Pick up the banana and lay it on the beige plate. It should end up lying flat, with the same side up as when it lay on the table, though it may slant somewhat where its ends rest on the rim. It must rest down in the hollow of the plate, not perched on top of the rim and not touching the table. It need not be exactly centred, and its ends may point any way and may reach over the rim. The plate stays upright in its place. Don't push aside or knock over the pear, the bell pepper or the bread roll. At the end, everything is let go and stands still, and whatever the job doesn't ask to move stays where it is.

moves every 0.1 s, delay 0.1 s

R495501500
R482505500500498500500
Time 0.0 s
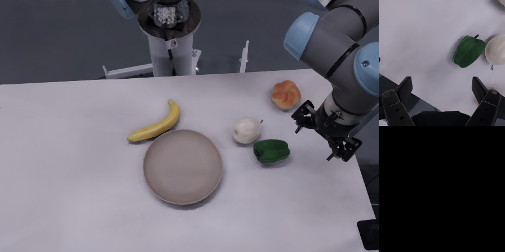C562 R577676328501600501567500425086

R462511502500497500500
R442515504499495500500
R425520510499494500500
R413524516499493500500
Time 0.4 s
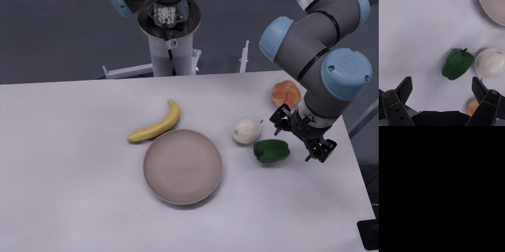C562 R558681330501600500571500429086

R406527525500493500500
R403529533500492500500
R403530542499492501500
R408529548499492501500
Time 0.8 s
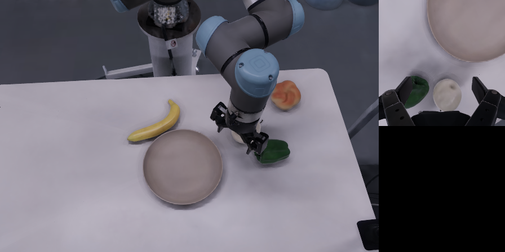C562 R523692341501600501577500437086

R416527552499492501500
R427524551500493500500
R441521547500494500500
R457516537500496500500
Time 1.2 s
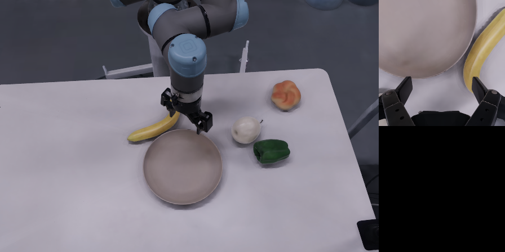C562 R496702360500600500583500444086

R474509524
R488503511
R497500502
hold
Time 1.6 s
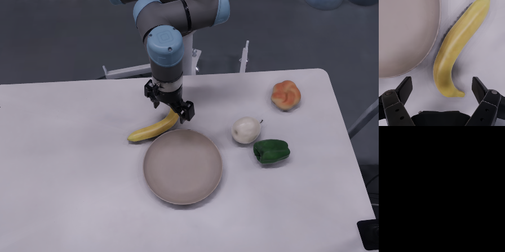C562 R489705366500600500584500445086

hold
hold
R500504500500499500468
R500509500500499500468
R500513501500499500469
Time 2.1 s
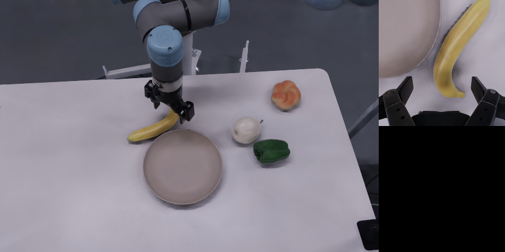C562 R489706365500600500584500446069

R500514501500500500485
R500514501
R500514501
R500512501
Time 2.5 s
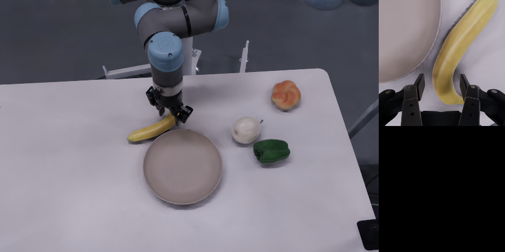C562 R489711366500600500584500446054

R500510501
R500507500
R500505501
R500503501500500500460
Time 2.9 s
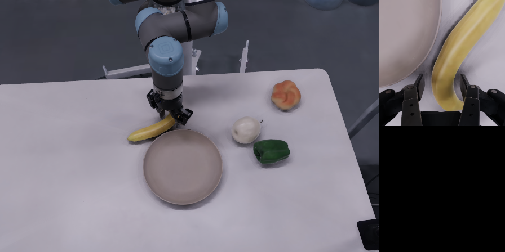C562 R489713365500600500584500446054

R500502501500500500460
R500501500500500500460
R500501500500500500463
R500500500500500500465
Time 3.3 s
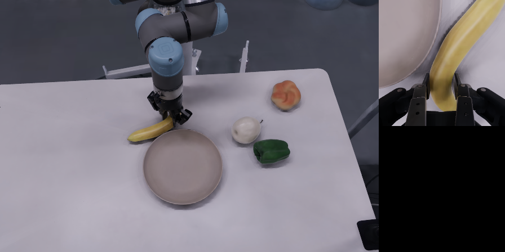C562 R489714366500600500584500446034

R500500500500500500466
R500500501500500500466
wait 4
R500491500
R500483500
R500472499
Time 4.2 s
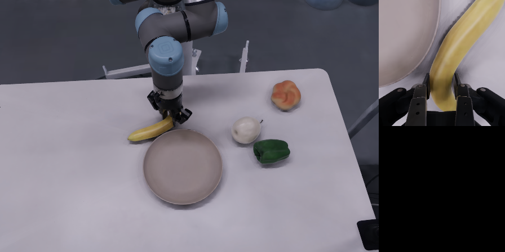C562 R489711366500600500584500446034

R501467499
R501468499
R500473499
R500485499
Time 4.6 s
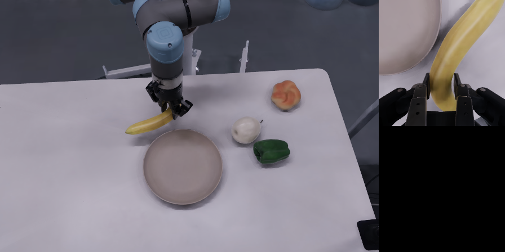C562 R489701366500600500584500446034

R500493499
hold
hold
R504499491
R515499470
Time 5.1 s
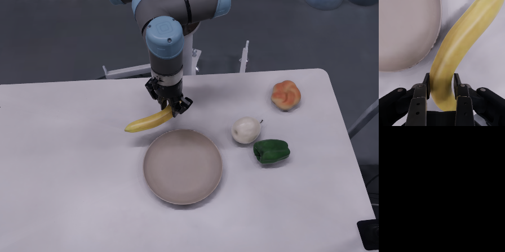C562 R489699365500600500584500446034

R529500444
R540504425
R543508422
R539512432
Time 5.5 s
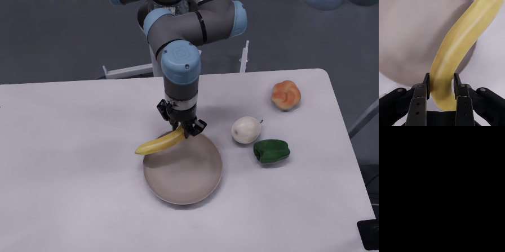C562 R502699341500600499584500446034

R527511455
R513507480
R503503496
hold
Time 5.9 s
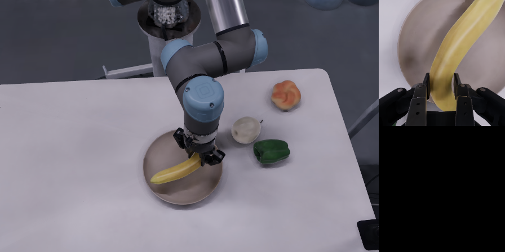C562 R509702330500600500584500446034

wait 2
R500506500
R501511500
R501515500
R501515500
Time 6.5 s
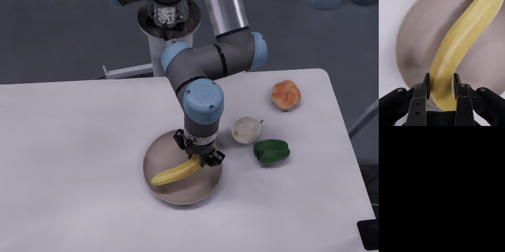C562 R509705330500600500584500446034

R500514500
R500514500
R500512500
R500511500
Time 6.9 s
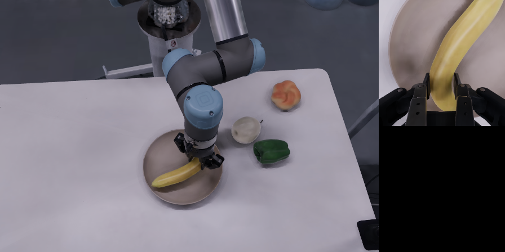C562 R509710330500600500584500446034

R500507500
R500505500
R500502500500500500522
R500501500500500500522
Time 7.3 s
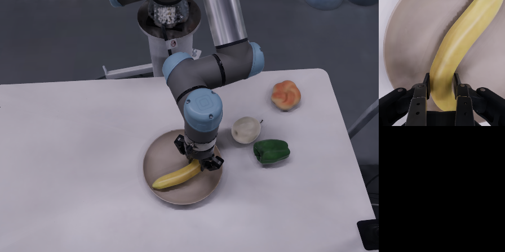C562 R509712330500600500584500446034

R500500500500500500522
R500500500500500500515
R500492500
R500483500
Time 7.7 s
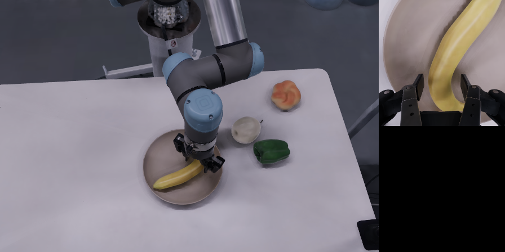C562 R509712330500600500584500446056

R500468499500500500530
R501458498500500500530
R501453499500500500529
R500453499499500500516
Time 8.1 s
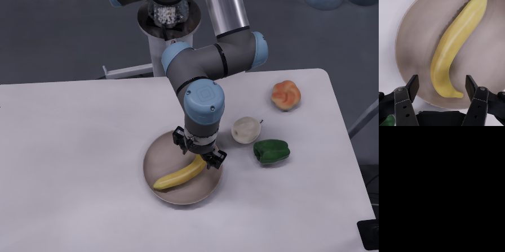C562 R509699330500600501584501446082

R500461499499500500505
R500468499
R501482499
R501491499
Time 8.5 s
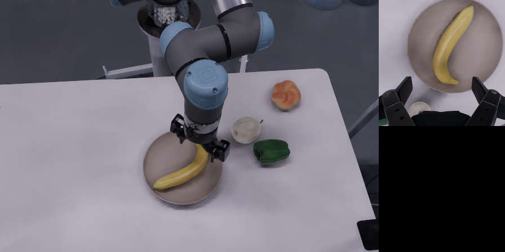C562 R509688330500600500584501446086

R501498499
hold
hold
hold
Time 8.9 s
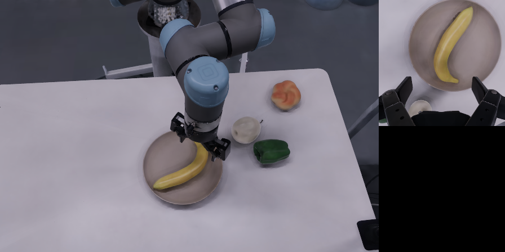C562 R509687330500600500584501446086

hold
hold
hold
hold
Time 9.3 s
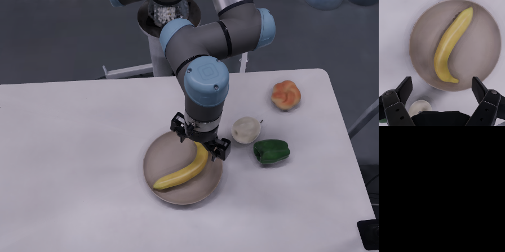C562 R509687330500600500584500446086

hold
hold
hold
hold
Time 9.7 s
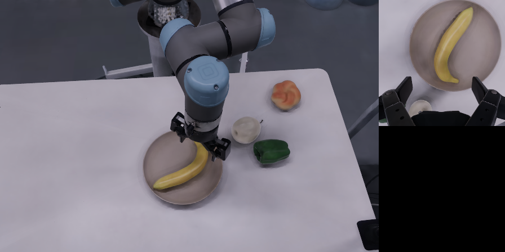C562 R509687330500600500584500446086

done
